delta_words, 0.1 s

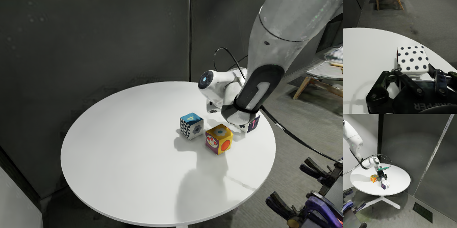R 310 485 667, 62 71 34, 49 0 -87, 70. Camera 549, -3 56 83, 100 5 0

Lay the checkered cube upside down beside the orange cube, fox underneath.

R left 1 up 5 away 3 tipnear 3 ccw 1 tipleft 5 close 40
